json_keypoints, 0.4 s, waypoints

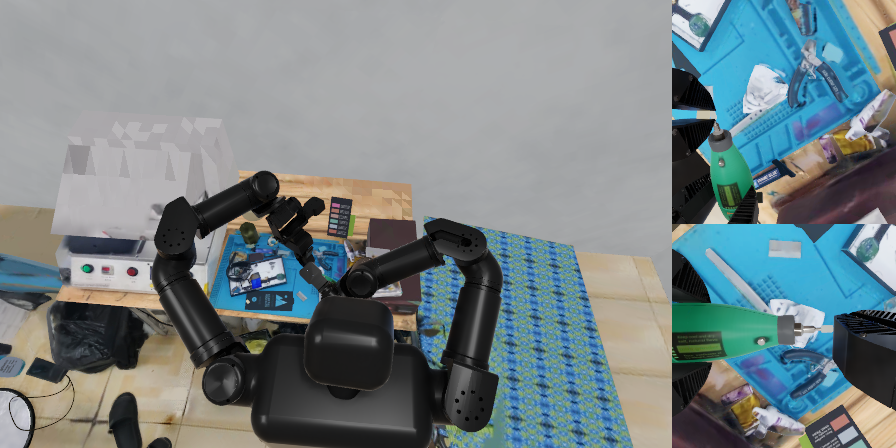R 319 30 88, 45 4 -89, 71 -62 33, 48. L 380 127 140, -18 -25 -95, -54 -78 30, 7. Camera -111 25 1190, 52 2 -85, 8 -100 3
{"right": {"points": [265.4, 25.2, 194.7, 295.1, 51.3, 76.4, 343.2, 9.1, 98.6]}, "left": {"points": [401.2, 156.0, 253.9, 372.7, 116.1, 143.6, 387.1, 137.0, 135.6]}}

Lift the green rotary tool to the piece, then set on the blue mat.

{"right": {"points": [265.5, 25.3, 194.9, 311.3, 37.3, 84.0, 327.1, 23.4, 91.3]}, "left": {"points": [401.7, 153.3, 244.3, 374.7, 115.7, 133.2, 385.5, 131.4, 127.0]}}
